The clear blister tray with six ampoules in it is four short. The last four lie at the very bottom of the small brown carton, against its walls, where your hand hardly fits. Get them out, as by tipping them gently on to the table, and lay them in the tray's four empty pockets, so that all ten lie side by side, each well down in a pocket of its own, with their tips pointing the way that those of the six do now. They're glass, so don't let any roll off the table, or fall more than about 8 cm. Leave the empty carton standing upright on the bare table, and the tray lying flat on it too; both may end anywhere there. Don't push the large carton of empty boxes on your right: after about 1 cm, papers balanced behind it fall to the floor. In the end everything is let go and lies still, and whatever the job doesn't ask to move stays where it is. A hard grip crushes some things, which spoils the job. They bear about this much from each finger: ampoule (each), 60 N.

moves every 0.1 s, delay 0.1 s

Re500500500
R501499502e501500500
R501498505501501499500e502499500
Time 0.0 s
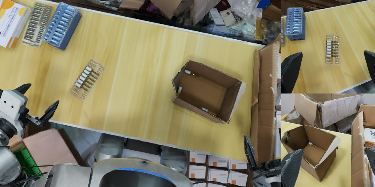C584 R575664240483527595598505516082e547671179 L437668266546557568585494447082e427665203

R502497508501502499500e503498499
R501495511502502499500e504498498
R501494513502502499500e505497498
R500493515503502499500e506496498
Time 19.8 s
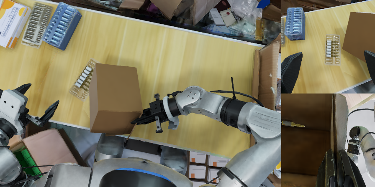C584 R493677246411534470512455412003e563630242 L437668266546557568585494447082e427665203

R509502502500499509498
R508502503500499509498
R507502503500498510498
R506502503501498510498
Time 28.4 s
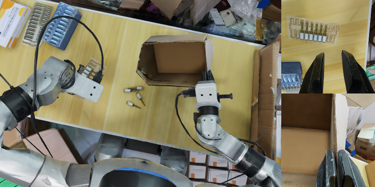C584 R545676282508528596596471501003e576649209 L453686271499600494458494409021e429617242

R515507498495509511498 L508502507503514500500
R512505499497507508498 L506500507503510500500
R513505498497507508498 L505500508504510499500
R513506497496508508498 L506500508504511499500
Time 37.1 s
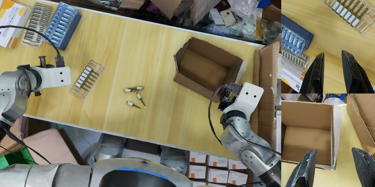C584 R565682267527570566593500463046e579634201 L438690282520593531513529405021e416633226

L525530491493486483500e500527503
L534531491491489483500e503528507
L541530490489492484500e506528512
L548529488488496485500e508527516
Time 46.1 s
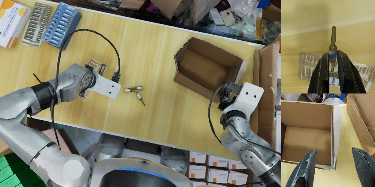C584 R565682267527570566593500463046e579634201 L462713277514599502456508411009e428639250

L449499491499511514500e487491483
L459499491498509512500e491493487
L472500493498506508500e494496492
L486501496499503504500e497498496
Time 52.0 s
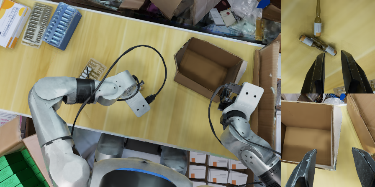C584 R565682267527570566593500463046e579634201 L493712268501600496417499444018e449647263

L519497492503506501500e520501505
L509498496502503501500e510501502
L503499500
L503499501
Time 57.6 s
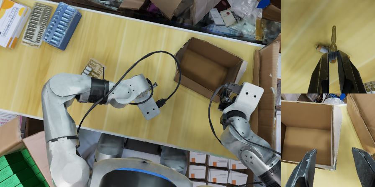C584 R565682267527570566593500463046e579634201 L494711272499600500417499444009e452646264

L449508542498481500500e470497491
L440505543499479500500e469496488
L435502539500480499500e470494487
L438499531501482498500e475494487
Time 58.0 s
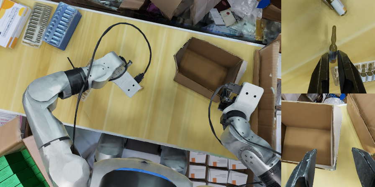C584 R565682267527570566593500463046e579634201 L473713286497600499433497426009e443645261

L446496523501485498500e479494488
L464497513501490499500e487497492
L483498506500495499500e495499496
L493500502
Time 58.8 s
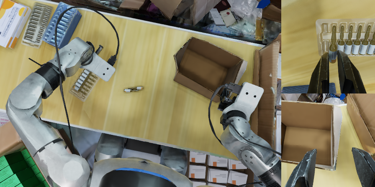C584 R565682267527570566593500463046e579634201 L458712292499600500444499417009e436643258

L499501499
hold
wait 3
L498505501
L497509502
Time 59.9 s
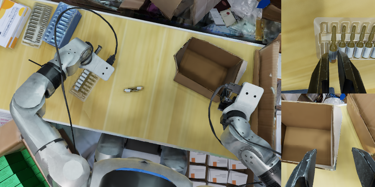C584 R565682267527570566593500463046e579634201 L458716293500600499445499416009e438645258

L500506500
L500504500
L500503500
L500502499
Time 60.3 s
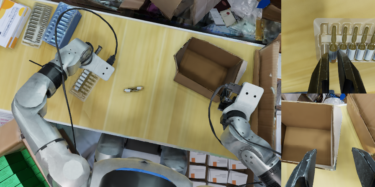C584 R565682267527570566593500463046e579634201 L458717293500600499446499416009e438646258

L500501499500501501505
L500501499500501501505
hold
hold
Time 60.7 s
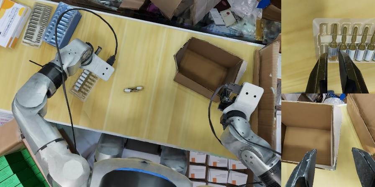C584 R565682267527570566593500463046e579634201 L458717293500600499445499416012e438646258

hold
hold
L501494500
L501488500
L500489501
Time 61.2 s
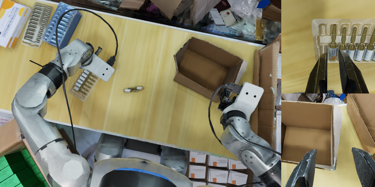C584 R565682267527570566593500463046e579634201 L458716292499600499444498417012e438645258

L500487502501499499507
L501485502501500499507
L501481502
L502487501
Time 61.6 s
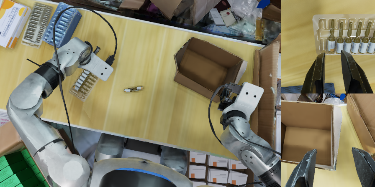C584 R565682267527570566593500463046e579634201 L457712293498600500443499418019e436643258

L502493501
L502496501
L501497502
L501497502
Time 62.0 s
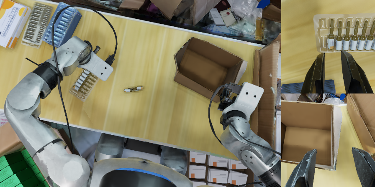C584 R565682267527570566593500463046e579634201 L457711292498600499443499418019e436642257

L501497503
L501498502
hold
hold
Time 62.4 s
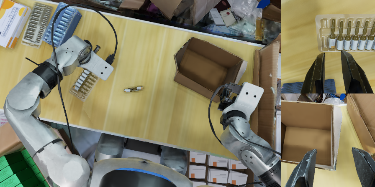C584 R565682267527570566593500463046e579634201 L458710293500600500444500417019e436642258

hold
L501499501501501500500e500500500
L505500505503505500500e502500502
L511500510507511500500e505500503
L519501514510518500500e508501505
L526501516513525501500e510501507
L536500517516531500500e513501508
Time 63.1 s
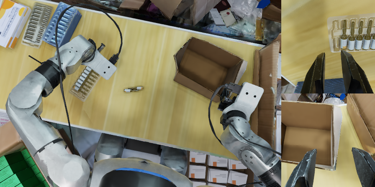C584 R565682267527570566593500463046e579634201 L464709297502599510431508428019e438642259

L543499515517536499500e515500509
L550499509517542499500e517500509
L556498503517546499500e519499510
L559498494515550499500e520498510
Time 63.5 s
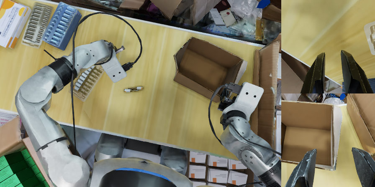C584 R565682267527570566593500463046e579634201 L481708302514595528407522470019e444641262

L559500484513553500500e522497509
L554503473510555501500e523497509
L546506465508555503500e523496508
L536508459505555506500e524495507
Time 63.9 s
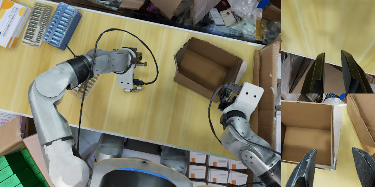C584 R565682267527570566593500463046e579634201 L501707296534591526409524534019e452640265

L524511457504553510500e524495506
L511513459503550513500e524494504
L500515461501547515500e523494503
L489514468500543518500e522494502
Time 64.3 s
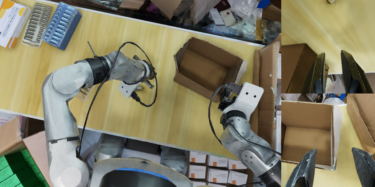C584 R565682267527570566593500463046e579634201 L509710282534594508443514581019e460638267

L483512475501538519500e521494501
L478510484502533520500e519494500
L475508490502528520500e517495500
L476505495502523518500e515496499
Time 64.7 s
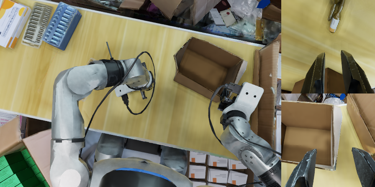C584 R565682267527570566593500463046e579634201 L505713275516599498479505598019e467636267

L478503499502518516500e511496499
L482502501502514513500e509497499
L487502501502509509500e506498499
L491501502502504505500e503499500
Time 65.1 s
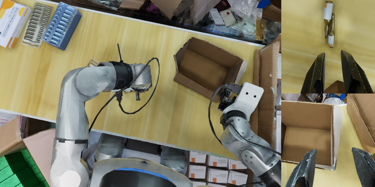C584 R565682267527570566593500463046e579634201 L500713275502600498495502600019e470635267

L494502500501502503500
L496501501
L496501501
L496501501
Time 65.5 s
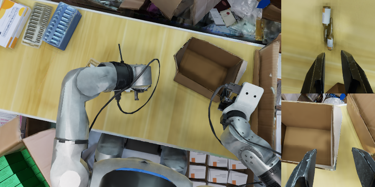C584 R565682267527570566593500463046e579634201 L499713274501600498496502600019e470634267

L497501501
hold
hold
hold
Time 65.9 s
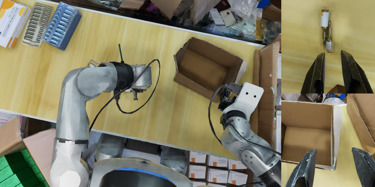C584 R565682267527570566593500463046e579634201 L498713275500600499497501600019e471635267

hold
L503506498
L505511496
L506512496
L503511499
L501511500
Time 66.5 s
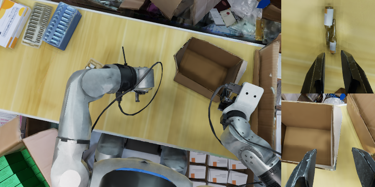C584 R565682267527570566593500463046e579634201 L500716273499600499498501600019e472637267

L500511500
L500509500
L500507501
L500505500e505499499
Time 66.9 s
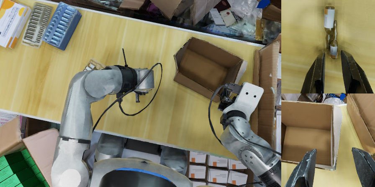C584 R565682267527570566593500463046e579634201 L500719273499600499498501600019e473639266

L500503500500500500493e504497499
L500502499499499500493
hold
hold
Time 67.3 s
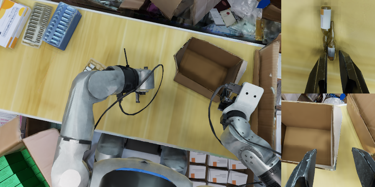C584 R565682267527570566593500463046e579634201 L500719274499600500498500600013e474638266

L500501499
L499501498
L499501498499500500493
L499501499499500500493
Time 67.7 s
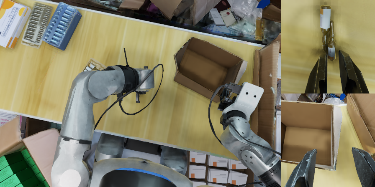C584 R565682267527570566593500463046e579634201 L500719274499600501498499600009e474638266

L499501498
L499501498
L499501498
L500498498
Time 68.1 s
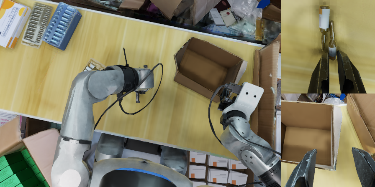C584 R565682267527570566593500463046e579634201 L500719274500600500497500600009e474638266

L500495498
L500489499
L500484502
L502480505
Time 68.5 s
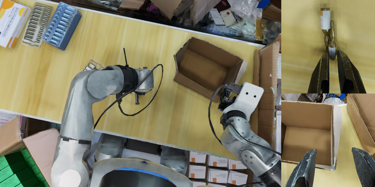C584 R565682267527570566593500463046e579634201 L499717273499600498498502600009e473636267

L502480504
L502479503
L502485504
L502491503
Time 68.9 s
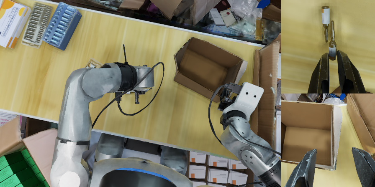C584 R565682267527570566593500463046e579634201 L499712273499600497498503600009e473633267

L502495504
L503495505
L502496506503499499500
L503496506503499499500
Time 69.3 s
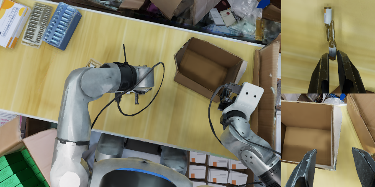C584 R565682267527570566593500463046e579634201 L499712273499600497498503600008e473632267

L502497504
L501498502
L501499501
hold
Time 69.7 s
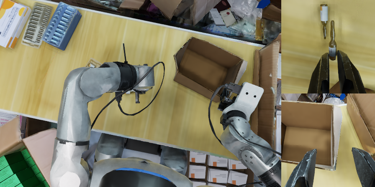C584 R565682267527570566593500463046e579634201 L500711274500600499497501600008e471632267

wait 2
L501500499499499499500e499500500
L502501497498496496500e495502501
L506503493495490492500e488505502
L510505489493484487500e481508502
L512504487491478483500e476511502
L514501491490471480500e470511500
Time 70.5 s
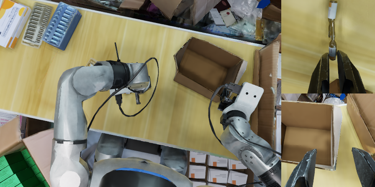C584 R565682267527570566593500463046e579634201 L501712272512599494480508598008e466634267

L515498495490465479500e466513498
L510496504491458480500e463514495
L503493512491453482500e461513491
L491493521491447486500e460511487
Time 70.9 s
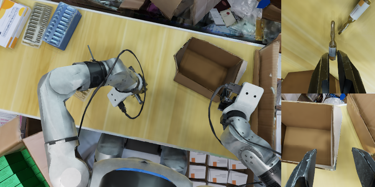C584 R565682267527570566593500463046e579634201 L501712273536593497440526575008e453638265

L478494526491443490500e460509483
L464496525490442495500e461507480
L449499523489441499500e462503477
L438502515488442504500e465500475
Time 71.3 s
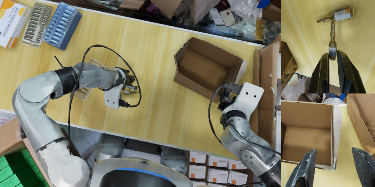C584 R565682267527570566593500463046e579634201 L487712282536592514407534515008e438640259

L431503505486444507500e468497473
L429503494485447508500e472495473
L432501485484452508500e476492474
L439499478484457509500e481491477
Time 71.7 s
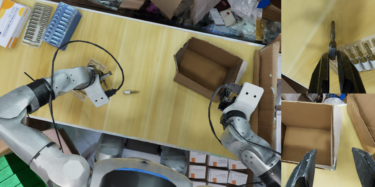C584 R565682267527570566593500463046e579634201 L460713282514598516416520450008e428639250

L450498473484464508500e486491480
L459497474486470507500e489492483
L471498477489478505500e492493487
L482498484493486503500e495496492
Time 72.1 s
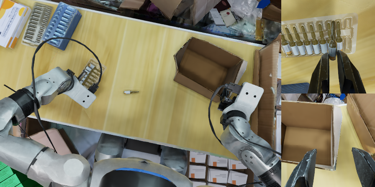C584 R565682267527570566593500463046e579634201 L444712274500600502440502420008e423636244

L492500491496493501500e498498495
L497501494498497500500
L499501496
L498501496
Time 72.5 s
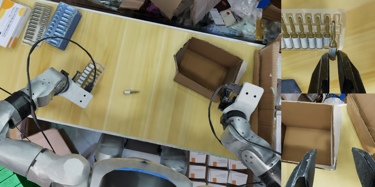C584 R565682267527570566593500463046e579634201 L443711273500600500444500417008e422635243

L498502496
L498502497
L499501498
hold
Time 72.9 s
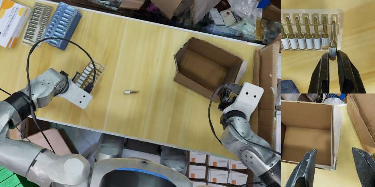C584 R565682267527570566593500463046e579634201 L442712272499600500445499417008e422635242

hold
L500505499
L500510499500502500500
L500513499500503500500
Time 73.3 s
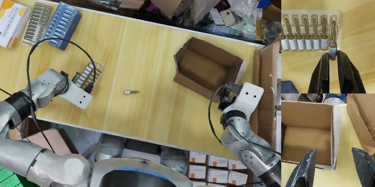C584 R565682267527570566593500463046e579634201 L443713272500600499445499416008e422636243

L499510499500503501500
L499507499
L499507500
L499506500
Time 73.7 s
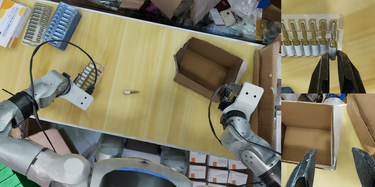C584 R565682267527570566593500463046e579634201 L443716271500600499444499417008e423637243

L498505500
L498503500
L499502499
L500502499500501500506
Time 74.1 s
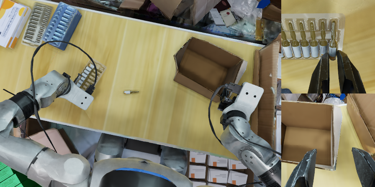C584 R565682267527570566593500463046e579634201 L442717272500600499444499417008e423638244

L499501499500501500506
L499501500
hold
hold
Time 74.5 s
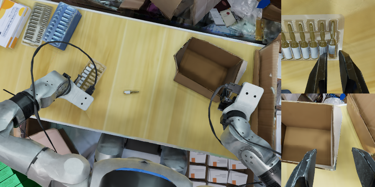C584 R565682267527570566593500463046e579634201 L442717271499600499443499418013e423638244

hold
L501494500
L501488500
L501489500
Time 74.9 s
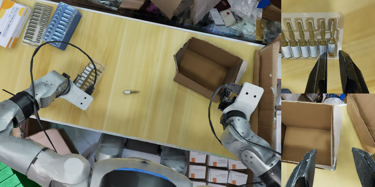C584 R565682267527570566593500463046e579634201 L442716271499600499443499418013e423637243

L501488501500500500507
L501485501500500500507
L501481502
L502487501
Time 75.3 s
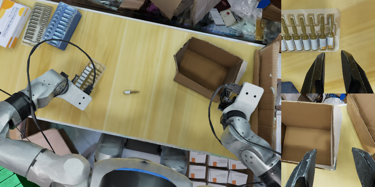C584 R565682267527570566593500463046e579634201 L441711271498600499443498418019e422635242

L503494501
L502498501
L502498501
L502498501
L502498501
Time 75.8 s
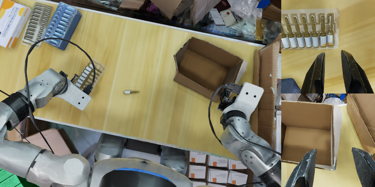C584 R565682267527570566593500463046e579634201 L442710271499600499442498418019e422634242

L501498502
hold
hold
hold
